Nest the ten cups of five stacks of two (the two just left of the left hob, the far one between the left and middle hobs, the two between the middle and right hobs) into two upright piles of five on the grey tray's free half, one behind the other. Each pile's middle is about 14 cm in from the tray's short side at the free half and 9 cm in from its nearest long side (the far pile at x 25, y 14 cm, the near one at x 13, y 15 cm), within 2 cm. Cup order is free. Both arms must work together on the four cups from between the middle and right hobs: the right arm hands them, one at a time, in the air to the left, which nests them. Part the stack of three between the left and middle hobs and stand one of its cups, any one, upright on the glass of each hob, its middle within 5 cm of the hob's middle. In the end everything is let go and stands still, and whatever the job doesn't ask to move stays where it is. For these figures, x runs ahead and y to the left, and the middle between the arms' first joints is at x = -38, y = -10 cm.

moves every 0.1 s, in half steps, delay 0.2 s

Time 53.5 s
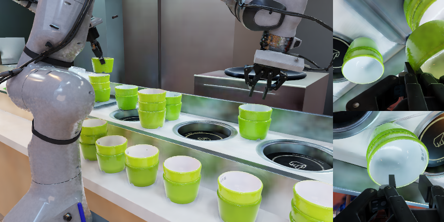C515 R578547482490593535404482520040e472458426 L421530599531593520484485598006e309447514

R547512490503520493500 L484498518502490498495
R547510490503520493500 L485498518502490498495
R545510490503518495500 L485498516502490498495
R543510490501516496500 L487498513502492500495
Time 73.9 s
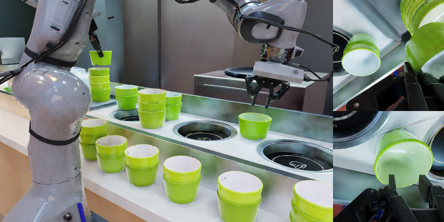C515 R580555480495593537404485525040e473458424 L419522599531593520481485597006e307446513

R543518490500510500500 L492500520502494502495
R541518491498508500500 L494500520
R539516491498508500500 L496498517504496501495
R539516493498506500500 L496500517
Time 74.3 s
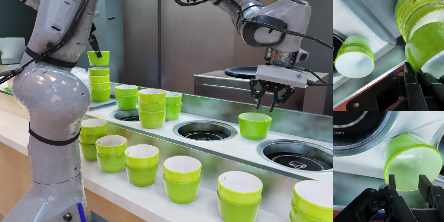C515 R583557477497593538406485530040e475459424 L417523602530593521478486596006e306446513

R538516494498506500500 L496500517502496500495
R538516494498506500500 L496500517
R534514498 L499498515
R531510501 L504498509
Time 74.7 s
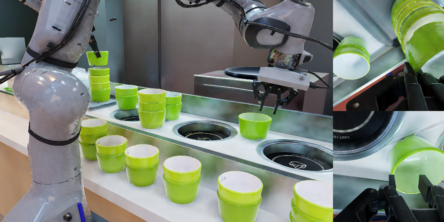C515 R585558475498593538407484533040e476460424 L415523604530593522476485596006e306446513

R528508504 L507498505
R526508505 L509498502
R523508503 L509498502
R523508503 L509498502
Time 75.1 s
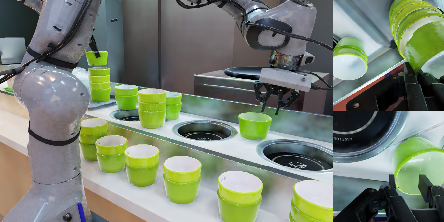C515 R586558475498593537407484535040e477460424 L414523606530593522475485596006e306446513

R521508503 L507498503
R515506503 L506500501
R507504503 L505500503
L503500503
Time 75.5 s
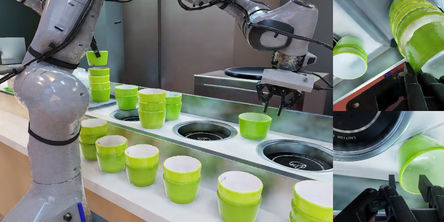C515 R589559475499593537408485535040e478462425 L415523606530593522475485596006e306446513

R494496499 L503500505
R493494497 L503500505
R493494497 L503500503
R493496497 L503500503
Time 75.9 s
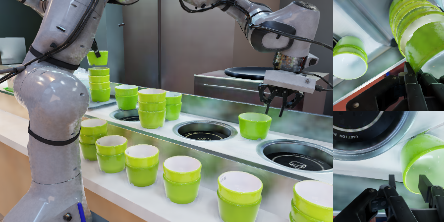C515 R590560476499593537408485535040e480463426 L415523605530593523475485596006e306446513

R494496499 L503500503
R494498499
R494496499
R496496499
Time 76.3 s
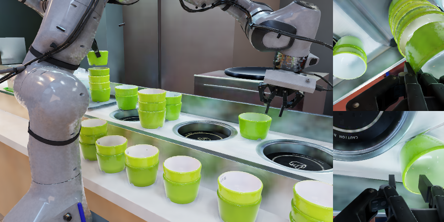C515 R590560475498593537408485535040e480463426 L415523606530593523475485596006e306446513

R494496499
R496498499
R496498499
R496500499
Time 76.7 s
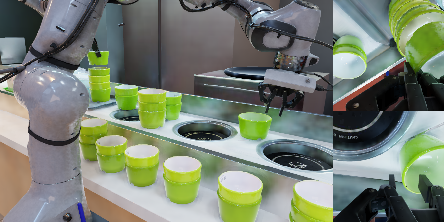C515 R590560475498593537408485535040e480463426 L415523606530593523475485596006e307446514

R496500499
R496502499
R495520507 L500522498
R497534515 L500538498502500502495
R500544520 L500552498
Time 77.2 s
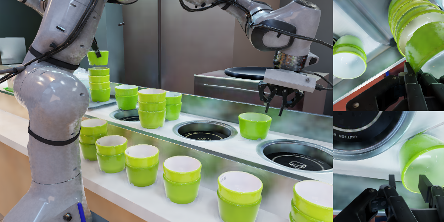C515 R589559475498593537408484535040e479463426 L415523606530593523475485596006e307446514

R506538519 L499544496
R515538519 L499540496
R518538516 L497532497
R520536518501500494500 L497530497
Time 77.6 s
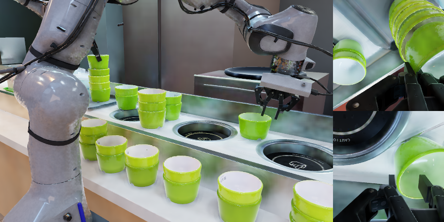C515 R587563477496593537408482535040e480463427 L416528606529593523475484596006e308446515

R520536516501500494500 L497528497
R520534516501500494500 L497526497
R520532514499500494500 L497526497
R520532514499498494500 L497526497
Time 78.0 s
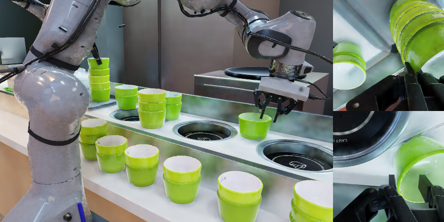C515 R587566478496593537408482535040e480464428 L416532606529593523475484596006e309447516

R520530514499498494500 L497524495
R521526512501498494500 L497516495
R523520509501500494500 L497510495
R522516507501498494500 L497506497
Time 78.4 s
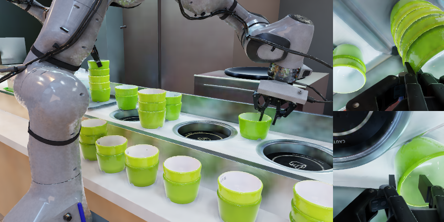C515 R586568479496593537408482535040e481465428 L416535606529593523475484596006e310447517

R522514507501498494500 L497506497
R522514505501498494500 L497506497
R518514506499498494500 L497504495
R515512505 L497502495
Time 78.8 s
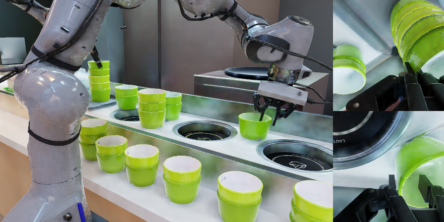C515 R587569480497593538408482536040e481465429 L416536607529593523475484596006e310447517

R512506506 L497500497
R509500504 L497498497
R504496501 L497496497
R502496500 L497496497
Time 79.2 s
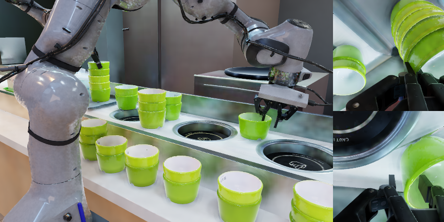C515 R589571480498593537408485535040e482466430 L416537606529593524475483595006e310447517

R500496498 L497496497
L497498497
R496500499 L497498497
R496500499
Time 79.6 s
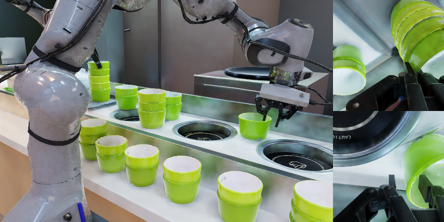C515 R590571481499593537408485535040e483467430 L415536606529593524475483595006e309447516

R496500499
R496500499
R496500499
R496500499
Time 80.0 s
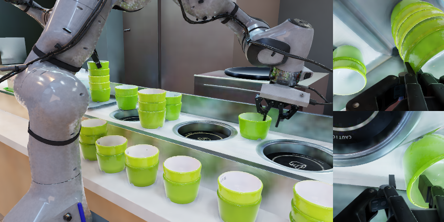C515 R590571481499593537408485535040e483467430 L415536606529593524475483595006e309447516

R496500499500500502460 L500500500500500500534
R496502499500500502460 L500498500500500500534
R496502499500500502463 L495484497500500500531
R496502499500500500474 L490470492500498500522
R498500500500500500484 L484448483500500500513
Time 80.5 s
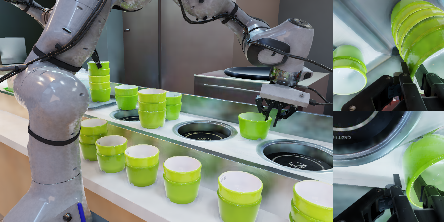C515 R590571481499593537408485535021e483467430 L415536606530592524475483595023e309447515

R498500500500500500494 L476430475
R498482500500500500494 L485432460498506502500
R498464498500500500494 L497440451497508503500
R494434501 L516460443496514501500
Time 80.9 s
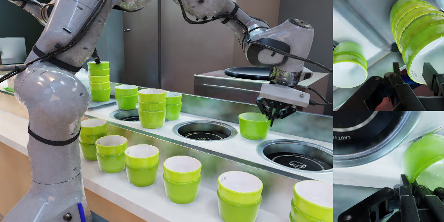C515 R589571481499593537408485535006e483467430 L414528604530592525475482595041e306446512

R492406502500498500494 L530478440496516501500
R492412500 L529494455496514501500
R477412505498494500494 L535500453494516501500
R460420513496488501494 L536502451494518501500
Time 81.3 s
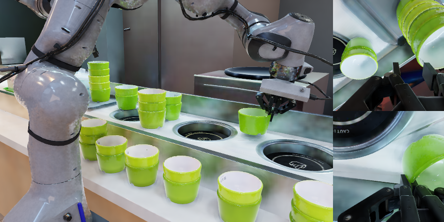C515 R589565482498592538407484533006e481465429 L415521596531592525480481596041e302446508

R442432523496480501494 L543500443494520501500
R430438536496476499494 L548498438494522501500
R423446540498472498494 L549496436494522501500
R418452539497470497494 L550496438495522503500
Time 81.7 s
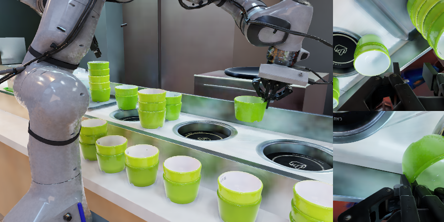C515 R584555485495592538405483527006e478462426 L420521589533592522486481597041e302446507

R415456533498470498494 L550496440495522503500
R413456532498470498494 L550496440494522501500
R412456530498470498494 L552498441494524501500
R412456530497470497494 L554500441494524501500
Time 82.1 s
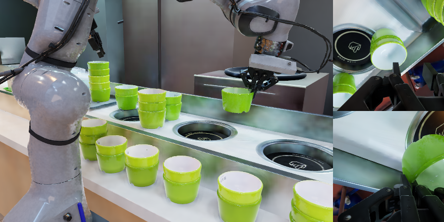C515 R574549493489592537402483513006e473459426 L426520579534592519495481598041e302446506

R412456528497468497494 L555502443495524503500
R412456528497468497494 L559502442495524503500
R412458528497470497494 L559502442494522501500
R414458527497470497494 L561502441494522501500
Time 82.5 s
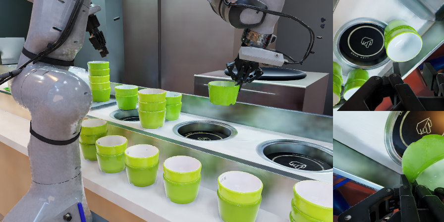C515 R562543500483592535401483497006e469456425 L432519570536592516504481598041e303446506

R414458527497470497494 L561502441494524501500
R416458527499470496494 L561502441495524503500
R417460525499470496494 L561502441493524504500
R417460525499470496494 L561502441493524504500
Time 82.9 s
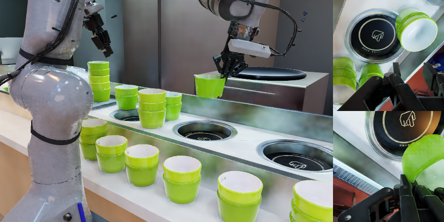C515 R551538506478592532403483482006e465454424 L438518561537592514513481597041e305446506

R417462525497470497494 L561502441493524504500
R417462525497470497494 L561502441494524501500
R418466527497470497494 L560502439494522501500
R418468527497470497494 L560502439493522504500
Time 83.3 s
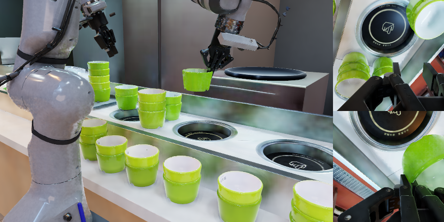C515 R539533512474592529407483468006e461453423 L445517551538592510522481596041e308446507

R418474529499470496494 L560502439493524504500
R420478528499470494494 L563502441495524503500
R421484530499470494494 L563502441495524503500
R420488528497470495494 L563504441495524503500
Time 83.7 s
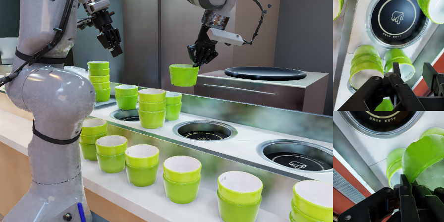C515 R526530519469592525413483454006e458452423 L451517542538592506530481593041e311447508

R418490529497468497494 L561504443495524503500
R420490526499468496494 L561504443495524503500
R422490528499470496494 L562504445495524503500
R422488528499470494494 L561504443497524503500
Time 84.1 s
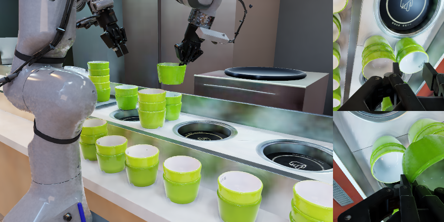C515 R513529525466592520421483441006e456451424 L458516532539592502539482590041e315447510

R428488526499472494494 L560504448497522505500
R437486522499474494494 L555506455497520505500
R451486517499478494494 L549506464497518505500
R471486508499484494494 L538508479497514505500
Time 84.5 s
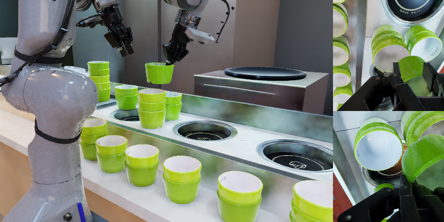C515 R500529530463592515431483430006e454451425 L464515523539592498547482587041e320449511

R479488507499488494494 L534508486498512502500
R483488506499488496494 L530508487498512502500
R483490506499490496494 L529508485498512502500
R485490507499490496494 L528508486499512504500
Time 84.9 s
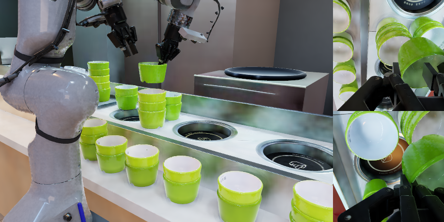C515 R494529533463592512436484425006e453451426 L468515519538592496551483584041e324450512

R487490507499492494494 L526508488499510504500
R487490507497492495494 L526510490499510504500
R487490507497492495494 L526510490497510503500
R490492508497492497494 L525510492497510503500
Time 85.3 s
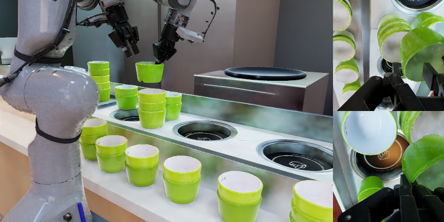C515 R491528534462592511439484422006e452451426 L470515516538592495553482583041e325450512

R495492507499494496494 L521510495497508503500
R503494505499496496494 L518508498497508503500
R507494503 L516508500499506504500
R507494503 L515508501499506504500
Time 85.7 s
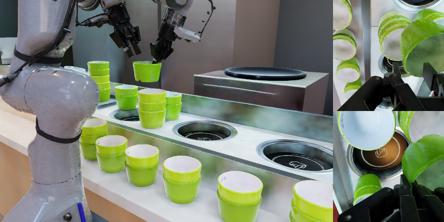C515 R488528535462592509442484420006e452451427 L471515515538592494554482582041e327451513

R507494503 L515508501499506504500
R507494503 L515508501498506502500
R507496503 L511508502
R505498503 L506504501
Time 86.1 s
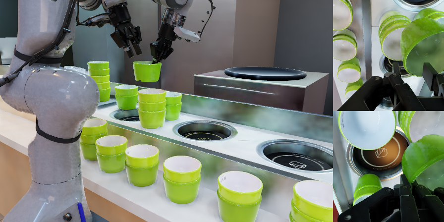C515 R488528535462592509442484420006e452451427 L472515515537593494556483581041e328451513

R505500503
R504502501 L498496500
L496496501
L494498501
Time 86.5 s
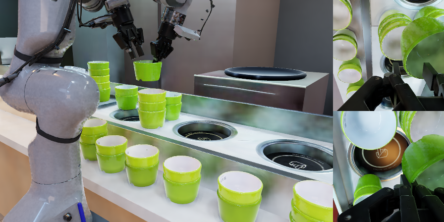C515 R489527535463593509442485420006e452452427 L474516515537593492557484580041e330452514

L494500501
L494500501
L494500501
L494500501
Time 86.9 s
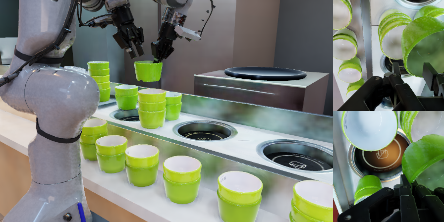C515 R489527535463593509442485420006e452452428 L474516515537593492557484580041e330452514

L494500501
L500518500
L504534499
L507544496
L512536497
L518534498
L520530498
L520528498
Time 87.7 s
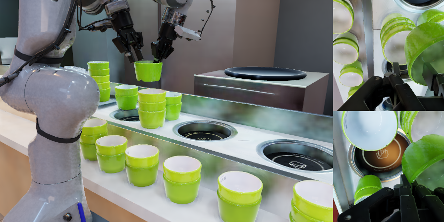C515 R489527535463593509442485420006e452452428 L473521515535593492558485580041e331453514

L521528495
L521526495
L521526495
L521526495
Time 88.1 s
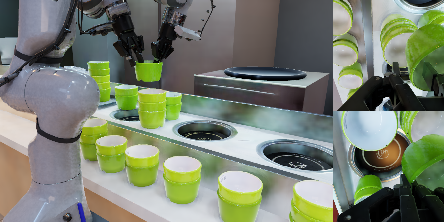C515 R489527535463593509442485420006e452452428 L474524515535593492558485580041e332453515

L520522496
L518516496
L515510495
L515508495
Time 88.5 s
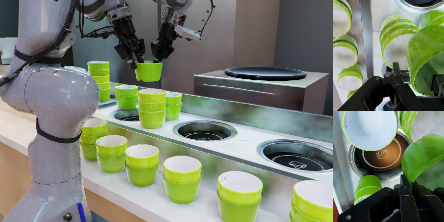C515 R489527535463593509442485420006e452452428 L475526515535593492558485580041e333454515

L515506495
L511506495
L507506496
L504504499
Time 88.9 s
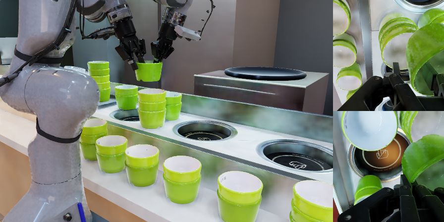C515 R489527535463593509442484420006e452452428 L476527514536593492558484580041e333454515

hold
hold
L499498504
hold
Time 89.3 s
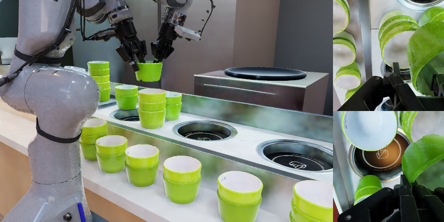C515 R489527535463593509442484420006e452452428 L477528514537593492557484580041e334454515

hold
hold
L500498500500500502460
L500498498500500502460
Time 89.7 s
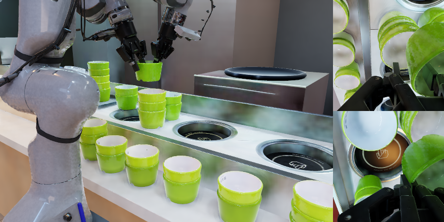C515 R489527535463593509442485420006e452452428 L477528514537593493557484580041e334454515

L500498500500500500464
L500498500500500500473
L500498500498500500483
L500498500498500500493
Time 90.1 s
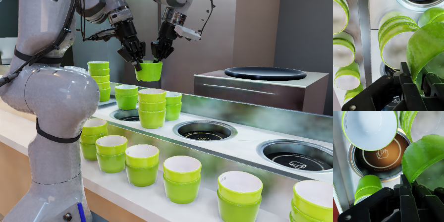C515 R489527535463593509442485420006e452452427 L477528514537593493557484580013e334454515

L500498500498500500495
L500498500498500500495
R500500500500500500534 L500498500498500500495
R500498500500500500534
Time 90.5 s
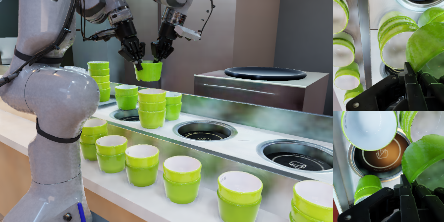C515 R489527535463593509442484420006e452452427 L477528514537593493557484580006e334454515

R506484499500500500532
R512468497500500500522
R523446493500504500513
R535428490500508500500
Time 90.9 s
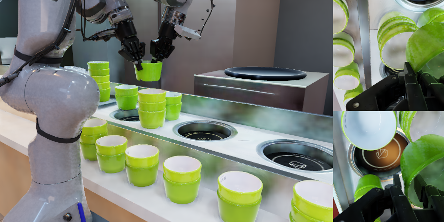C515 R489526535463593509442485420032e452452427 L477528514537593493557484581006e334454515

R537434482500518500500 L489500507500498502495
R534446476500528500500 L478502513500496502495
R525468474500532500500 L459502526500492500495
R514484472498534500500 L441502538502488500495
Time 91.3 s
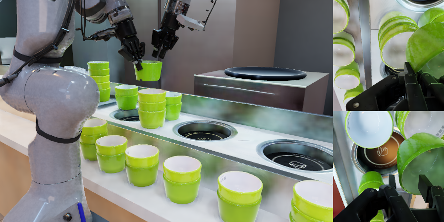C515 R492517532464593511438485423040e452451425 L476528514536593492557484581006e334454515

R508498472500534502500 L420504547502484500495
R506506474502534500500 L409502551503482497495
R507510476504534499500 L405504554503480497495
R505510476504534499500 L402506555505480497495
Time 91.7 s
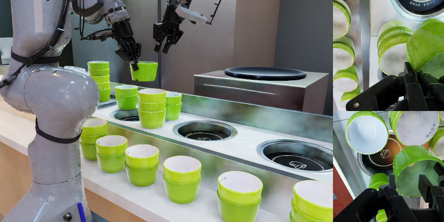C515 R495513528466593515426484435040e450449420 L471528519535593493553487584006e330452515

R505510476504536499500 L402510555505480497495
R505510476504536501500 L404512554505480495495
R505510476504536501500 L405516554505478495495
R505510476504536499500 L405516554505478495495
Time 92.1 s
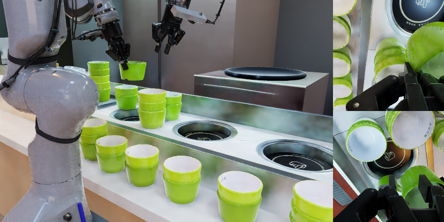C515 R496513524470593520416484448040e446447414 L460529527535594496545487588006e321449512

R505512476506536499500 L406518556505478495495
R505512476506536499500 L408516555505478495495
R506512474506534499500 L408516555505478495495
R506512474504534499500 L408516555505478495495
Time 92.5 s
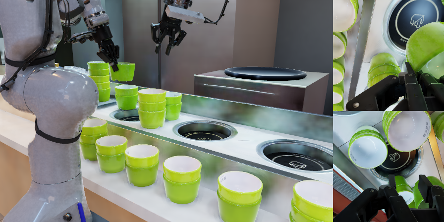C515 R496514520474593525408484464040e443446408 L448532535535594500536487592006e312447509

R506514474504534499500 L410514557505476495495
R506514474504536499500 L410514557505476495495
R506516474503536497500 L412514556505476495495
R506516474503536497500 L414516556505476495495
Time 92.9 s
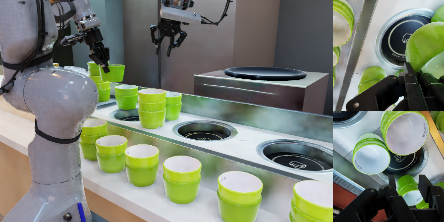C515 R497515516478593529404483479040e439446402 L437534544535594504527486595006e305446505

R506518474503534495500 L416520556505476495495
R506520474503534495500 L418524555505476495495
R508526474501534496500 L420532555505476495495
R510530471501534494500 L424538554505476495495
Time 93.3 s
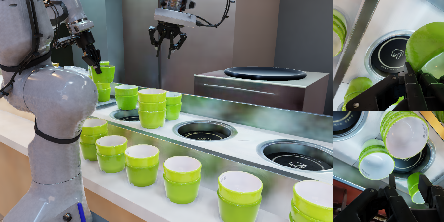C515 R497516512482593533402482496040e435446397 L427537553534594508516486598006e299446503

R510540473501532494500 L426542553505476495495
R510550473501530494500 L428544553505478495495
R509556477499524494500 L430544553505478497495
R508560482499518494500 L430544555505476497495
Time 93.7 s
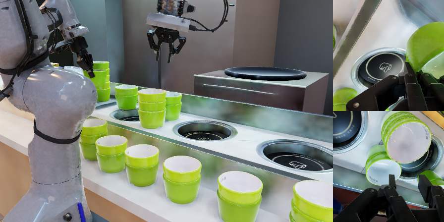C515 R497520509487592536402482512040e431446393 L417543561533594512505486599006e296446501

R510562488501514494500 L432544554505476497495
R510562492501510494500 L433544556505476497495
R509544496501508494500 L449530540507482496495
R508538498501506496500 L455528537507484496495
